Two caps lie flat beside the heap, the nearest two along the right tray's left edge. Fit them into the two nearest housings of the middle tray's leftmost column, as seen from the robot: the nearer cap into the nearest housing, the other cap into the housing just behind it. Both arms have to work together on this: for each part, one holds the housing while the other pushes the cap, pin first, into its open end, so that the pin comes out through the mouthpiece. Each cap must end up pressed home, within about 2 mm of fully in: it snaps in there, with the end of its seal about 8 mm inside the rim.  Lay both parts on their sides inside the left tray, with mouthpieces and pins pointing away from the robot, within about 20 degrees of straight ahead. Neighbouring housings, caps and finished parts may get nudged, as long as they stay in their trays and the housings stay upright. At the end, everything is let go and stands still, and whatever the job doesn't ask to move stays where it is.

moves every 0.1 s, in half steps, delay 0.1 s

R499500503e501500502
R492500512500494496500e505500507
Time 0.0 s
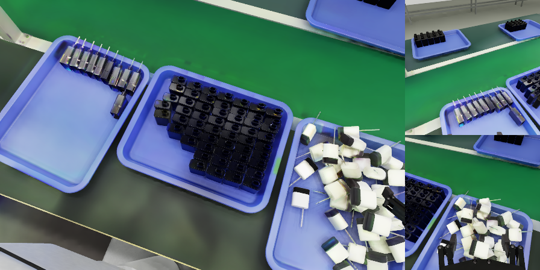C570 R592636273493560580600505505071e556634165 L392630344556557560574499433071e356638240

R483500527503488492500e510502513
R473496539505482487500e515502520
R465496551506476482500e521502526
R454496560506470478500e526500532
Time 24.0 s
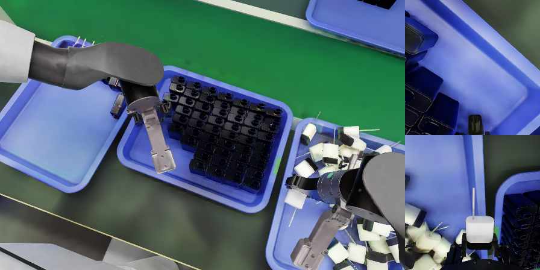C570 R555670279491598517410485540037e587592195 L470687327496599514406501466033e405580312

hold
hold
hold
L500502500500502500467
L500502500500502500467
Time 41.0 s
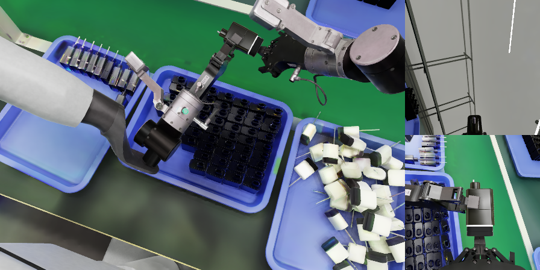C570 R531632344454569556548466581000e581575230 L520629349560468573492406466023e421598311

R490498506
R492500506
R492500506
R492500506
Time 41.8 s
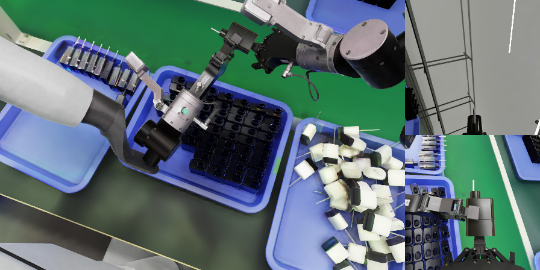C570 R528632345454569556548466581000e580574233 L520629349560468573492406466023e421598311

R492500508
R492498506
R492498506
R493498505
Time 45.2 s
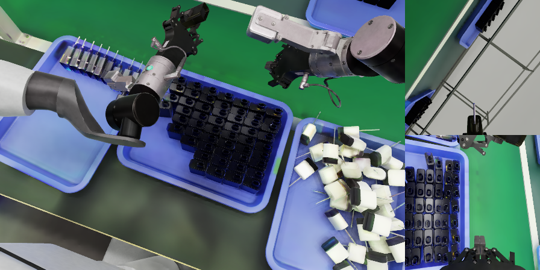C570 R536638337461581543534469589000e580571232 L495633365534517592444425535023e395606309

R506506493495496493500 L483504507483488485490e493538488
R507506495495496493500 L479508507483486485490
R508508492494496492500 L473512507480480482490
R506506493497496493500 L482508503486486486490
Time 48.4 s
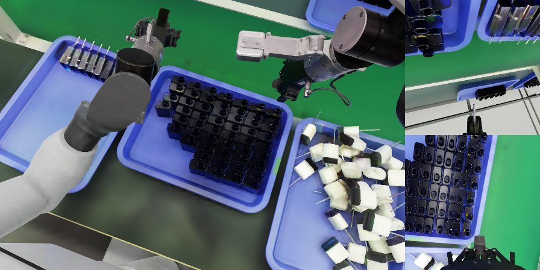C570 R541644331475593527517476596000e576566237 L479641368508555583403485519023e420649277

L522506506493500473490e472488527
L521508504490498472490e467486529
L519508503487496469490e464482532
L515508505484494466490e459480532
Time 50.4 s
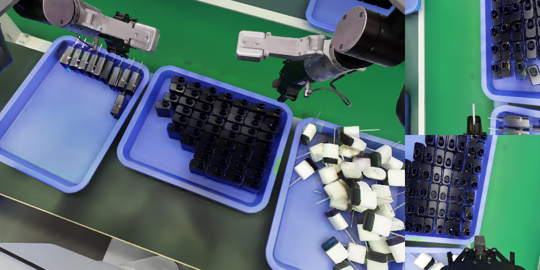C570 R541644331475593527517476596000e576566237 L458652365535587535480544412023e374618296

L440498481467458488490e462466492
L446496484470462491490e466468492
L450496484473466492490e471470493
L456496483475470493490e475476491
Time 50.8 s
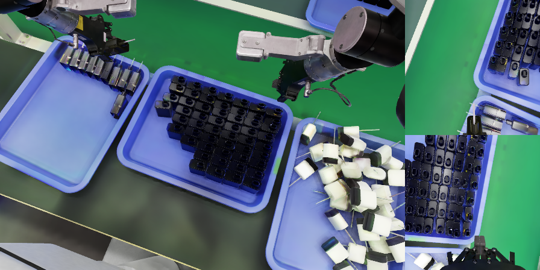C570 R541644331475593527517476596000e576566237 L447652360535591524509522403023e367612295

L463496483479474496490e479480491
L472496485483480496490e484484493
L480496489488486498490e490488496
L487498495493490499490e495492498
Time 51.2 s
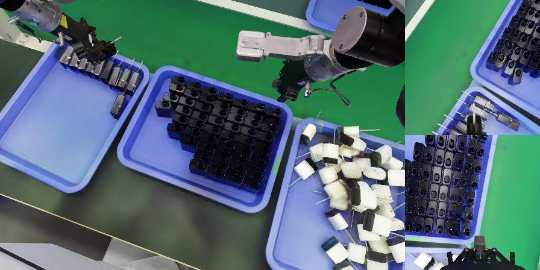C570 R541644331475593527517476596000e576566237 L441651357534592518524510403023e364609293

L497500497e497496499
hold
hold
hold
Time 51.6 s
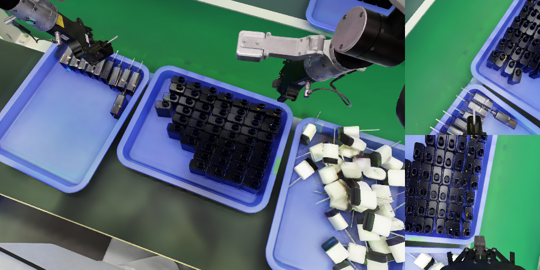C570 R541644331475593527517476596000e576566237 L441651357534592517526508404023e363608293

hold
L502500499e500498500
L504500498e501496502
L506502498501502502490e499492503
L507502497e497488503
L512502497502502499490e496484502
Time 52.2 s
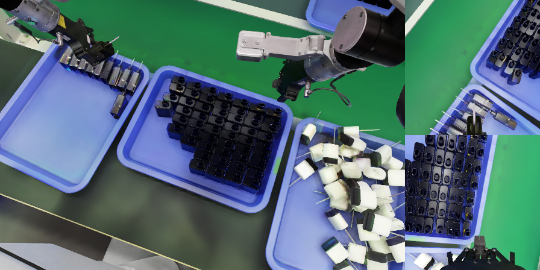C570 R541644331475593527517476596000e576566237 L442651357534593516525508404023e363607293

L512504497e494482502
L510508494e494478502
L510508494e494476502
L507510495e494472502
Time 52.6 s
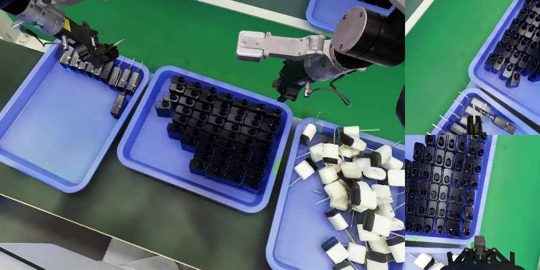C570 R541644331475593527517476596000e576566237 L444653356535592517526508404023e362603294

L504512494501498502490e492470501
L497514493501494502490e491470499
L492518492499492503490e490470498
L486520493497488503490e490468498
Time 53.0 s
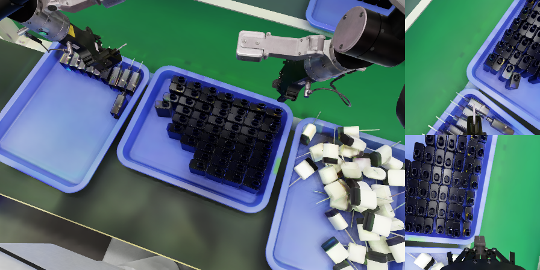C570 R541644331475593527517476596000e576566237 L444656354534592518529507405023e360597294

L480522493495486504490e490468496
L471524493495484504490e488468492
L464526491495482504490e487468490
L459528489494480507490e486470488
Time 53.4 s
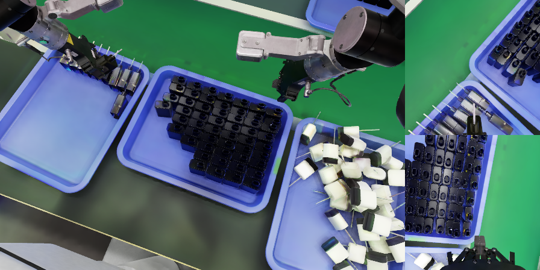C570 R541644331475593527517476596000e576566237 L440660353531594518539504408023e359592293

L452530488492476508490e486472488
L446530484492474508490e486474486
L441530483491474510490e485476485
L440528480491474510490e488478486
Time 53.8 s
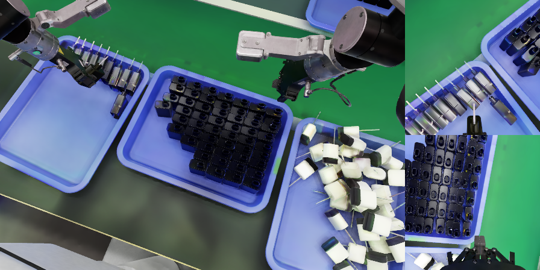C570 R541644331475593527517476596000e576566237 L430667350523596517555501416023e356586290

L436528477489474511490e487478484
L435528473489474509490e486482482
L438526470489474511490e486484482
L439524467489474511490e489486483
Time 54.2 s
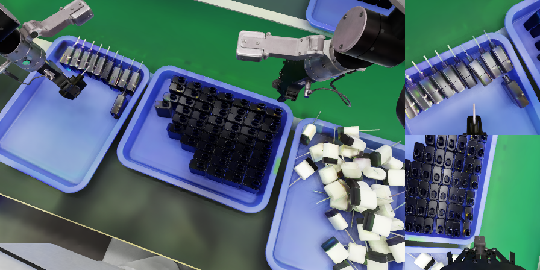C570 R541644331475593527517476596000e576566237 L416673344512599511572500430023e353582287

L444522465489476509490e489488485
L447520466489478509490e489490485
L454518467489482509490e491492489
L461514469490484508490e494494490
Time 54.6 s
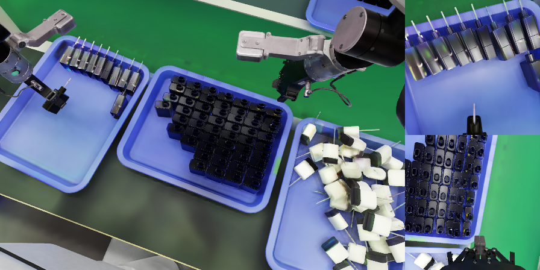C570 R541644331475593527517476596000e576566237 L405678336504600504582499443023e351580284

L466510471492486508490e494494490
L475508476493490505490e494496492
L484506483495492504490e496498495
L491504489e498500496
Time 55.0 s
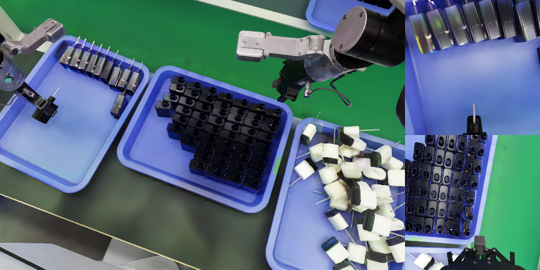C570 R541644331475593527517476596000e576566237 L400679331499600499586500450023e350579282

L498502494e499500498
hold
hold
hold
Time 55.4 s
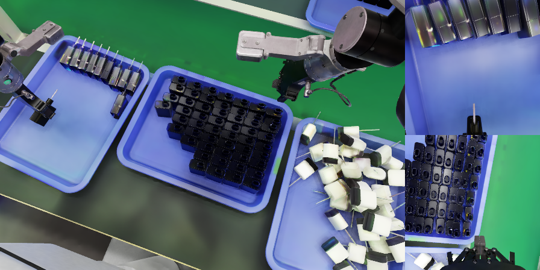C570 R541644331475593527517476596000e576566237 L399680331499600499587500450023e351579283

hold
L497516499493500503490e517494521
L492544497480498510490e549488556
L492554497479496513490e560490566
L494534496489498509490e535496537
L497512497
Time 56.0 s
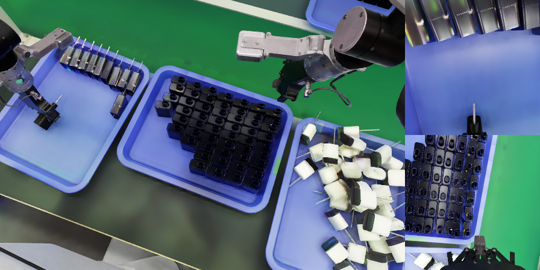C570 R541644331475593527517476596000e576566237 L399687331493599489587500451023e357577290

hold
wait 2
R505508496499496498500e502502499
R521528478500484489500e506506493
R544558454499470481500e514512481
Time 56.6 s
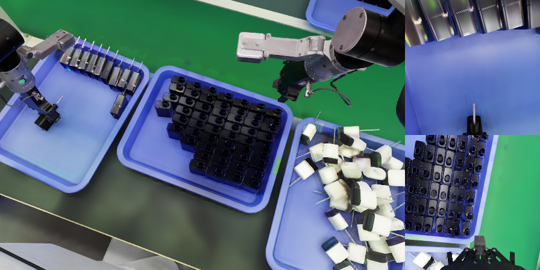C570 R543646330478594527511475596000e577567236 L399687331493599488587500452023e358577291

R554584426492456475500e518520475
R562598405486448471500e521524472
R563600390484442472500e521524467
R561594382481442475500e520522464
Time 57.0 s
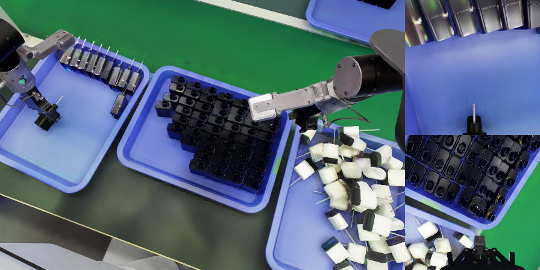C570 R556664313490598515471483594000e580571231 L399687331493599488587500452023e358577291

R555580386478450479500e517520467
R541562405481460484500e512518476
R522538439486474493500e507510484
R507516471493490499500e504504494
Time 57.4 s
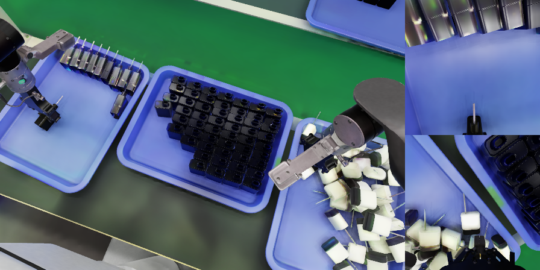C570 R565676295500600501443499582000e583574226 L399687331493599488587500452023e358577291

R501504493
R498502496
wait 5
R500502500500500500514 L499500498500500500514
R500502500500500500510 L499500498500500500511
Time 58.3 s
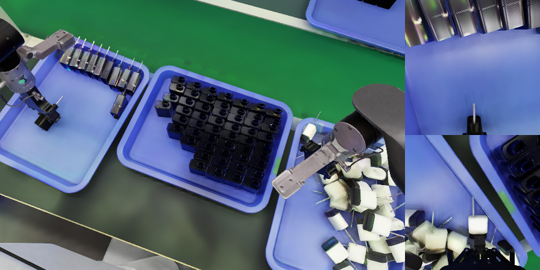C570 R565676294500600500443500582001e583574224 L399687331493599488587500452023e358578291

R499508492509500505508 L499490498500500500509
R496516484515498511500 L501480502e480518482
R496518476516498513500e522536428 L503474503504500498500e476522478
R495518478516500513500e518540430 L507478501504500494500
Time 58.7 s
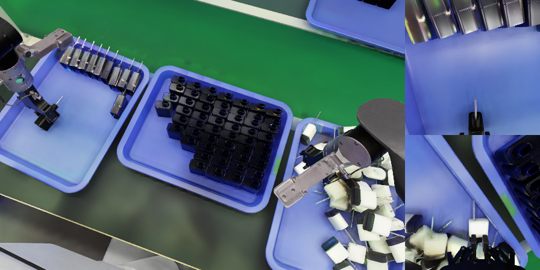C570 R565679291495600508441491580010e585577218 L398684330493599489588501452032e356579289

R492520482517500515500 L507476501
R495512487510500509500 L504482505
R496512491507500506500 L505484507506500498500
R497514497506500504500 L506484504506500498500
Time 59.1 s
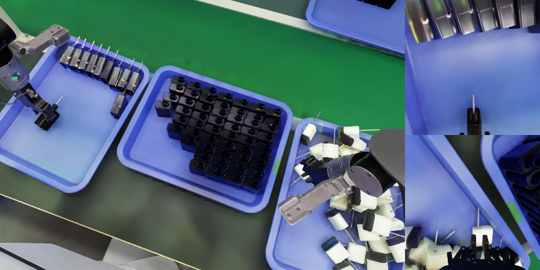C570 R565682289488598517442479579010e587582209 L398682330494599490587500451032e353580287

R496520495 L510482504507500495500
R496518500 L510482504507500495500e483510481
R497518503 L509484505507500497500
R500516504 L509486501507500495500
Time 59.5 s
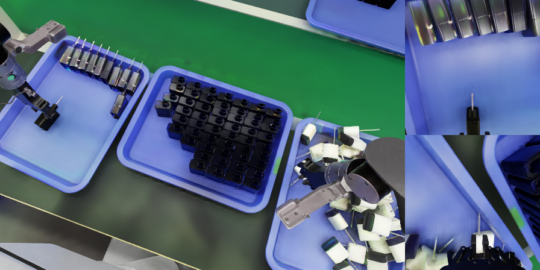C570 R564685289487598518443478579010e587583209 L399679331496600494587501452032e351581284

R500514504e501512502 L509488501507500495500
R500512504e500512500 L507486506507500497500
R500510504 L507488506506500498500
R502510504 L509488505
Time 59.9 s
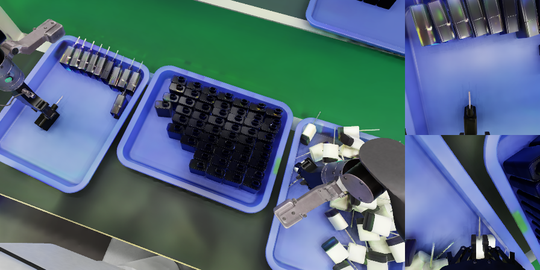C570 R563688289487598517443479579010e587584210 L400678330498600497587501452032e349582282

R500508506 L509488505505500496500
R500508506 L507488506505500496500
R500506504 L506490504506500498500
R502508504 L506490504506500498500
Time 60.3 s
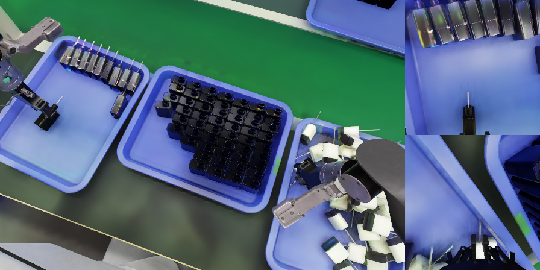C570 R563689289487598518443478579010e587585211 L401676330499600499588501452032e348582280

R502508504 L508490503
R502508504 L507490506505500496500
R500508504 L509488505505500496500
R500508504 L508490503506500498500
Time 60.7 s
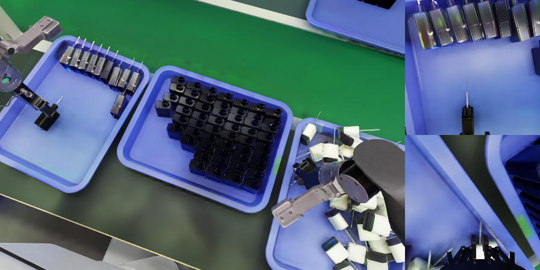C570 R563691289487598518443478579010e587585212 L402676330501600501588500452032e348583279

R500508504 L507490506506500498500
R502508504 L506490504
R502508504 L507490506506500498500
R502504504 L506492504
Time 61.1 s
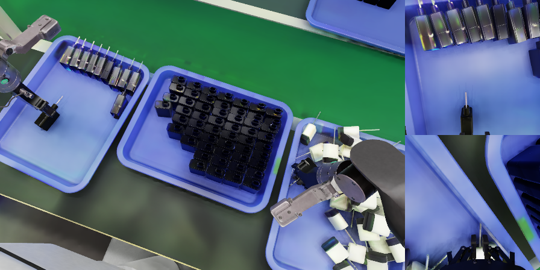C570 R563692290487598518443478579010e587586213 L403675330502600504588500452032e347583278

L504492505
L502494506
L502494506
L502494504
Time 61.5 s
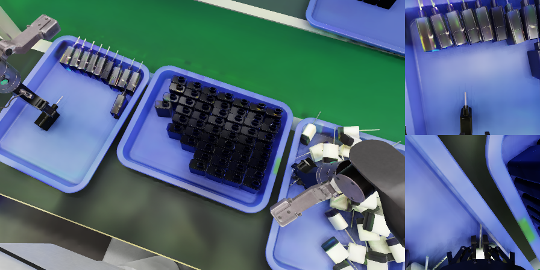C570 R563693290487598518443478579010e587586213 L403674330502600504588501452032e346583277

L502494504
L502496504
L501498502
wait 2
R500500500501500502490
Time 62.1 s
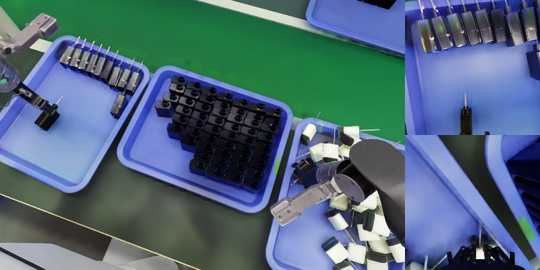C570 R563693290487598518443478579010e587586213 L403674331502600505588500452032e346583277

R500500500501500502490
hold
hold
hold
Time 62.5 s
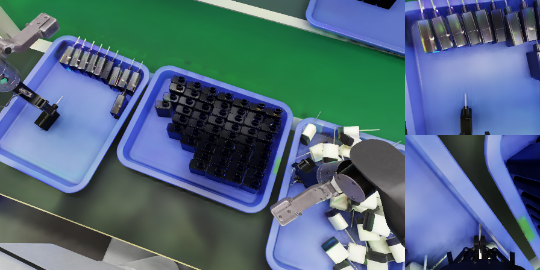C570 R563693290487597518443478579002e587586213 L403674331502600505588501452032e346583277

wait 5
R499492498493498509499 L512500502500506496485
R499486498485498521499 L523498503503512492485
R504480498486496519499 L527498502504516490489
R506478498490494513499 L527500497504516490500
